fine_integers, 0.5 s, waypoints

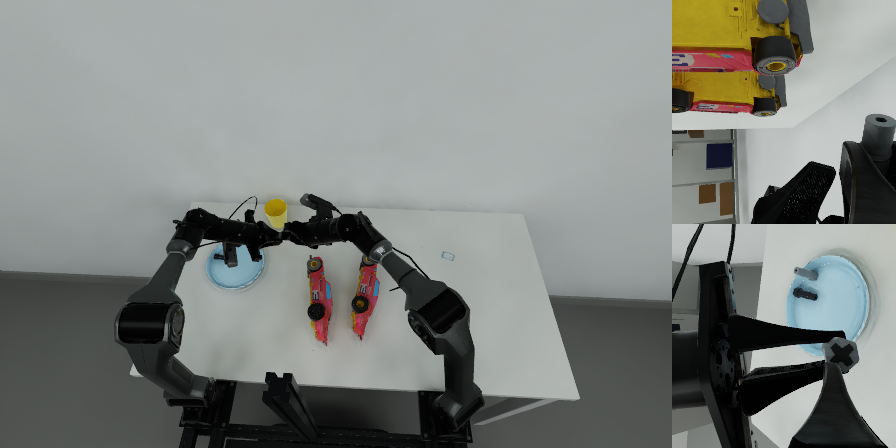R 367 106 234, 25 71 -66, 17 -70 -69, 37. L 373 153 216, 28 -71 -65, 95 30 9, 14. Camera -134 -39 1023, 57 3 -82, 5 -100 -1
36722,10559,23381,-23171,-717,-3768,3719,37258,15260,21575,14192,18558,-5560,1366

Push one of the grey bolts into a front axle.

37012,10783,25050,-22758,-771,-4138,3784,37248,15265,21571,14194,18551,-5573,0
